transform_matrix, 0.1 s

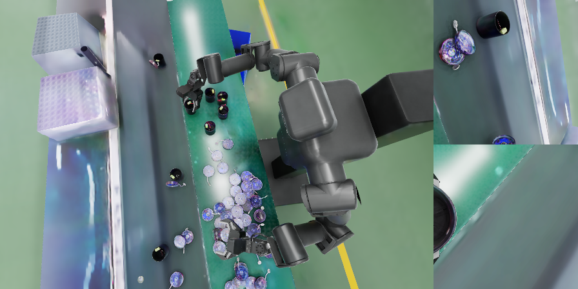R 426 -327 67, 35 34 -87, 70 -72 0, 61. L 358 331 172, 80 -21 -57, -26 -96 -2, 107. Camera 339 204 1071, -3 -28 -96, -99 12 0
right matrix: 0.626 0.697 0.350 0.426 0.606 -0.717 0.344 -0.327 0.490 -0.003 -0.871 0.067; gripper: 0.061
left matrix: 0.544 -0.264 0.796 0.358 -0.163 -0.964 -0.208 0.331 0.823 -0.016 -0.568 0.172; gripper: 0.107

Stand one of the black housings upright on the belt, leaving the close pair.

right matrix: 0.636 0.678 0.368 0.484 0.587 -0.735 0.340 -0.308 0.501 0.000 -0.865 0.081; gripper: 0.048
